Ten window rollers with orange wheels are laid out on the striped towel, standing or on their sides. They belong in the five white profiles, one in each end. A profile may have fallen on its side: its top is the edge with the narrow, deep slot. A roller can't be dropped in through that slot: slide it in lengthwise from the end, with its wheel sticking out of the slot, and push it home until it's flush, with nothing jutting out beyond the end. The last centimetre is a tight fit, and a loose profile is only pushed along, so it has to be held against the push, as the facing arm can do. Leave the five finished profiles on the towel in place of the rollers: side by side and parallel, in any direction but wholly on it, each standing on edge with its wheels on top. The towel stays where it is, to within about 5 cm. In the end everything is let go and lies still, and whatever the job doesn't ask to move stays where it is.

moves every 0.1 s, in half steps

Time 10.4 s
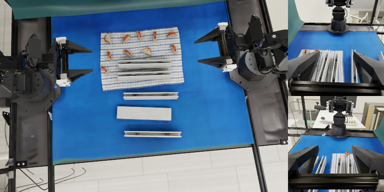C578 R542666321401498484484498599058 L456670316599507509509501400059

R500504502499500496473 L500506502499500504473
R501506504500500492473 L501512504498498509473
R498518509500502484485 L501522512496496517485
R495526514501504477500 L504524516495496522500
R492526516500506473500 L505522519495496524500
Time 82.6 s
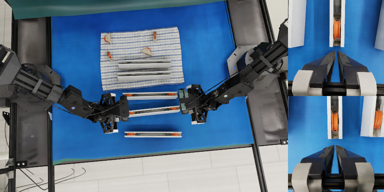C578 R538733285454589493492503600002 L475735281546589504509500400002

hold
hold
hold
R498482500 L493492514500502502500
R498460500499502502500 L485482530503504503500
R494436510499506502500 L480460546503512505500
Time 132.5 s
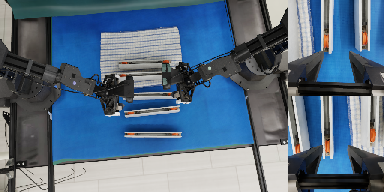C578 R524720302459591497500503600043 L479722292541591500502499400044

R486516468500498502500 L537494378
R491508490 L537494378502504501500
R495500495 L535494379
R497498497 L531500398
L525504416
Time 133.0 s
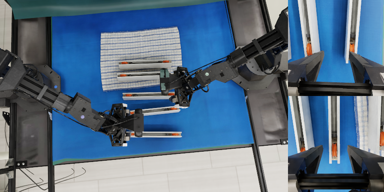C578 R523722299459591497499503600043 L486722266540592500501500400044

L519506450
L514508474501502498500
R498496499 L511502493
R500496498 L508496500
R498496500 L504492501
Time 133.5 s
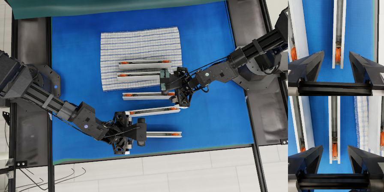C578 R523722299459591497499503600043 L487724261540592501500501400044

L504492501
L504492501
L504492501
L504492501
L504492501
L504492501
L504492501
L502492500
L502494501
L502494501
L502494501
L502494501
L502494501
L502494501
L502494501
L502494501
L500496500
L500496500
L500496502
R490502502 L512498505
R481506505500502500500 L521502510500498500500
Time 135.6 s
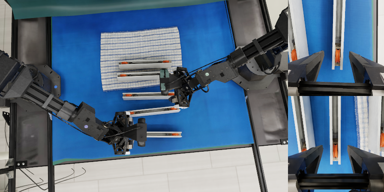C578 R522721299458591497499503600043 L488723260541591501500501400044

R460516505 L539510507
R446526507 L555524506
R444534505 L557534505
R448538504 L554540504
R460538503 L542542504
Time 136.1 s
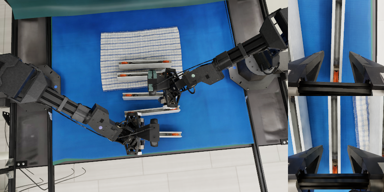C578 R511725299457590497500503600043 L499727260542591501500501400044

R470540505 L530542505
R481532507 L520534508
R485526508 L514526509
R494518501 L507516503
R501514496 L499512494500502502500
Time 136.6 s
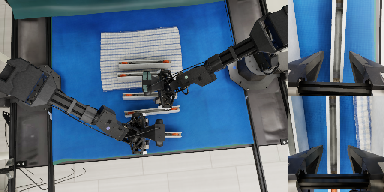C578 R507729299457590497500503600043 L503732260541591501500501400044

R503510493501498498460 L499508494500502502460
R501510496501498498460 L497510497500502502460
R503510495500500498471 L498510499500502502471
R503512497501500498480 L496510499500502502480
R503512497501498498480 L496510499500502502480
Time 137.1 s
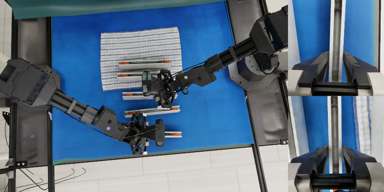C578 R507729299457590497500503600021 L503732260542591500500500400021

R503512497501498498480 L498510499500502502480
R505512497 L496510499
R505512497 L496510499
R505512497 L496510499
R505512497 L496510499
R503496497500500498490 L498490499500502500490
R501480498498500500490 L500470498498500499490
R501458498 L498448499
R501436498 L500426500
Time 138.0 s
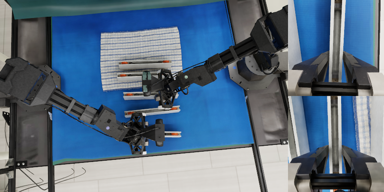C578 R508727299459591498500503600021 L502729260540592501500500400021

R494412501 L505406505
R493400506497502507490 L507396511499500494490
R491410525497502507490 L496418534500498498490
R492424543 L485442559500498500490
R495456575499502502490 L485464594
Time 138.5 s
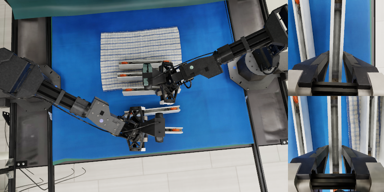C578 R508713303459591497498503600021 L501715266541591500499501400021

R499482601500504500490 L485482619
R498492613 L486490635
R498496615 L485494637
R489494611 L483496636
R482494609 L479498630498496499490
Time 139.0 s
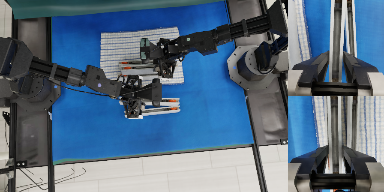C578 R506713326460591498498501600021 L499714294540592501499501400021

R483494611 L479498630
R483492611 L479498630
R485496610496504501490 L479498630
R485496610 L479500628498494500490
R487496610 L488500630498494500490
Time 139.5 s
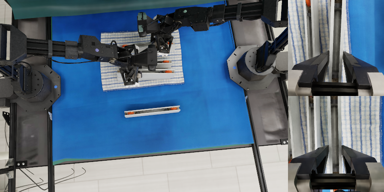C578 R504713349459591497497502600021 L495714323540592501500501400021

R487494612 L494504631496496501490
R487500604 L496510622
R488506597 L494518614496494501490
R497534566496504499490 L489546576496496501490
R506560542 L486570544495496503490
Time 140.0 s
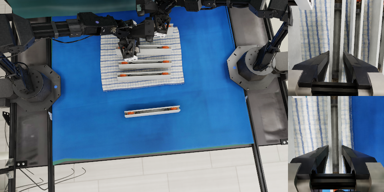C578 R503717369460592497498502600021 L493717347540592502502501400021

R506570517 L489582515
R505574505 L490588500
R506562501 L493572496
R504546501 L493558497
R509532502 L489544496
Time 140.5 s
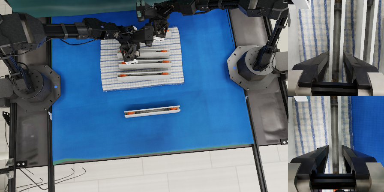C578 R502728370459591497498502600021 L493730348539592501502500400021

R516530500497504495490 L485536497
R506518499497502497490 L497518497498500500490
R492506500498500500490 L511504495500502498490
R495510497 L509504496
R498510500 L507504496
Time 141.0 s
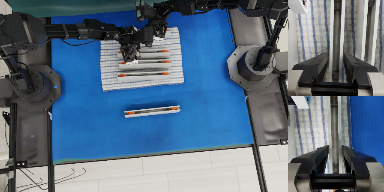C578 R501728370458591497498502600021 L493731348540591501502500400021

R500510500 L503506497
R502510500 L503504497
R502510500 L503504497
R502510500 L503504497
R502510500 L503504497
R502510500 L503504497
R502510500 L503504497
R502510500 L501504498
R502510500 L499504496
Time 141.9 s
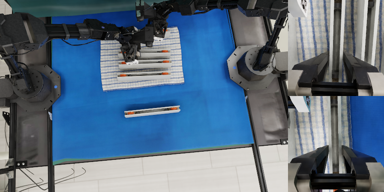C578 R501728371458590497498502600021 L494731348541591501502500400021

R502510500
R504510499
R504510499 L500502498
R504510499 L500502498
R504510499
R504510499
R504510499
R504510499
R504510499500500498514 L500502498500500502514
R504510499500500498512 L500502498500500502513
R504508499500500498509 L499504496500500500510
R503502497
hold
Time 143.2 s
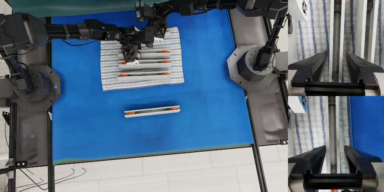C578 R501729371458591497498502600031 L495731348541591501501500400032

L496504499
R501488498499500502500 L498492499
R500474498499500504500 L498478500500500498500
R502466501 L495466503
R506454509501502504500 L496452509501496496500
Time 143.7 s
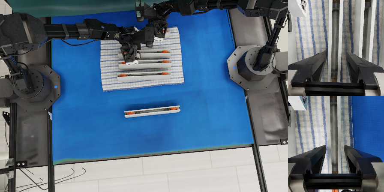C578 R501728370458591496498503600031 L494729347541591500501499400032

R522454507500504502500 L472454503500496500500
R537454508500504500500 L453456493500496502500
R562458512 L445468468
R580462516500502500500 L448478446
R599462518498500500512 L465488414500498500512
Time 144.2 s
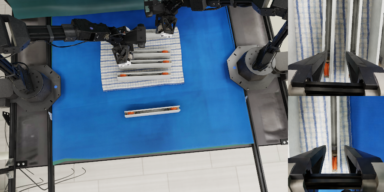C578 R511721371459591496497502600034 L486723342540592501504499400035

R610464513498498500512 L482494389502500500512
R617468509498500500507 L492498377502500500507
R620470505498498500500 L493502374502498500500
R615474502 L490514377501498504500
R609476501496498501500 L490522379504498507500
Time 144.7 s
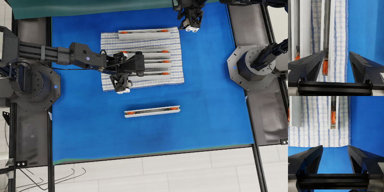C578 R535714373459591495493502600043 L485723314540592502508499400044

R592484497496500499500 L498510379503498503500
R576492492493504497500 L508502379504500499500
R531496499496502499500 L512498384503500497500
R492496508500498502500 L509500391504498499500
R485498506 L502504421
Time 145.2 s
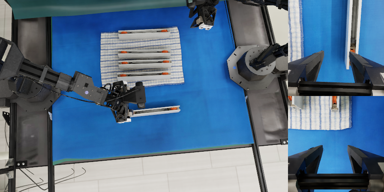C578 R545711374459591495492502600043 L486723287540592503510499401044

R489500505 L498504447505500503500
R494500499 L503502479504498501500
R496502499 L508500492501500498500
R494500499 L506500501
R494500499 L504500501
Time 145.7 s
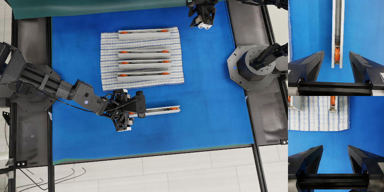C578 R544711374459591495492502600043 L487723282541591504510500401044

R495502497 L503502503
R495502497 L501502504
R495502497 L501502504
R498502499 L501502504
R498502499 L501502504
R498502499 L501502504
R495502497
R498502499
hold
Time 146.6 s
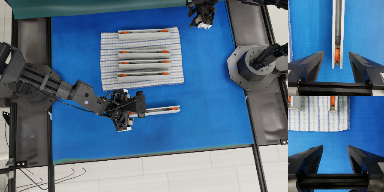C578 R544711374458591495492502600043 L487724282541591504510500400044

R498500499
R498500499
R496500499 L512502505
L523504509500498500500
L544508512
L559514515
L565520514
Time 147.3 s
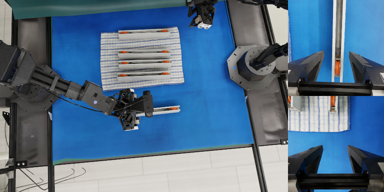C578 R544711374458591495492502600043 L494726283540591505511501401044

L564522510
L553524508
L543524506
L529520508
L521512510
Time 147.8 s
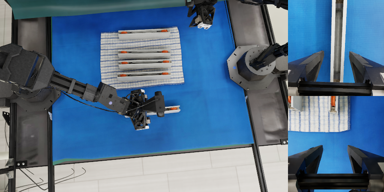C578 R544711374458591494492502600043 L503733284540592505511501401044

L511502502
L507496494
L504494493500502498460
L503494495500502498460
L503492495500502498471
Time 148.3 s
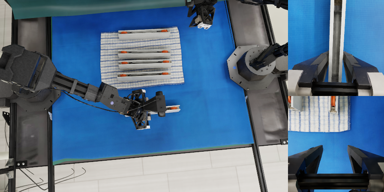C578 R544711374458591494492502600043 L504733284540592505511501401021

L503494497500502498481
L503494497500502498481
L503494497500502498481
L503494497
L503494497
L501494498
L501494498
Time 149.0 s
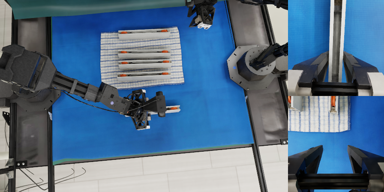C578 R544711374458591494492502600043 L504733284540592505510501401021

L503476497499500496490
L503456497
L503434497
L505414497498500492490
L507400503498500492490
L504394509499498494490
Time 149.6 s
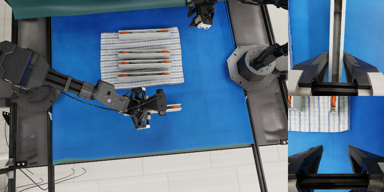C578 R544711374458591494492502600043 L503723284540592505510501401021

L494414536500498498490
L483438557500500500490
L484460596
L483474621499500496490
L480482634
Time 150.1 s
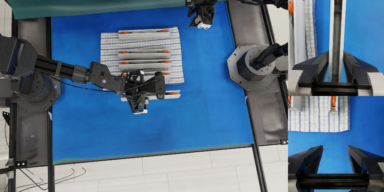C578 R544711374458591494492502600043 L501715300539592504507502400021

L481484636497498497490
L480486634
L479488630498500499490
L486492633
L492494633498500499490
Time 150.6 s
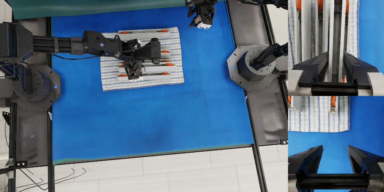C578 R544711374458591494492502600043 L498715329539592503504501400021

L490494634
L490496632496500499490
L488502622
L490506613498498499490
L487536575496498499490
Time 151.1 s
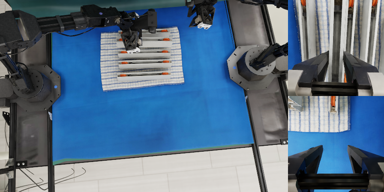C578 R544711374458591494492502600043 L495717356539592501502500400021

L484560545496498501490
L490572517
L492574502
L493562497
L495548497
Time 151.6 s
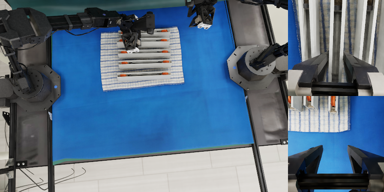C578 R544711374458591494492502600043 L494730360539592500502500400021

L491534496
L487526497497498503490
L501506496498500499490
L516492496499502496490
L514492497
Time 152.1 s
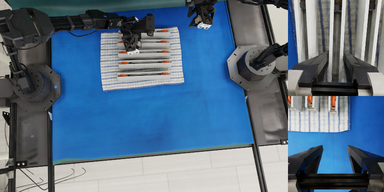C578 R544711374458591494492502600043 L495732360540592500502500400021

L508494500
L505494497
L503494497
L503494497
L503494497
L503494497
L503494497
L504494499
L504494499
